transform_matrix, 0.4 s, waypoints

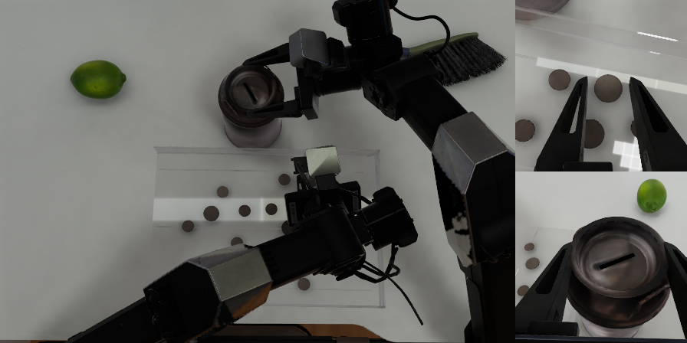R 409 16 154, -9 96 -25, 100 10 1, 70. L 309 -74 27, 70 13 -70, 18 -98 0, 35. Camera 103 1 876, 25 1 -97, 0 -100 -1
right matrix: -0.035 0.995 -0.093 0.409 0.251 0.099 0.963 0.016 0.967 0.011 -0.254 0.154; gripper: 0.070
left matrix: 0.693 0.180 0.698 0.309 0.126 -0.984 0.128 -0.074 0.710 0.000 -0.704 0.027; gripper: 0.035

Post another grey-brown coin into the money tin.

right matrix: -0.035 0.995 -0.094 0.409 0.251 0.100 0.963 0.016 0.967 0.010 -0.253 0.154; gripper: 0.059
left matrix: 0.694 0.179 0.697 0.308 0.127 -0.984 0.127 -0.074 0.709 0.001 -0.705 0.013; gripper: 0.036
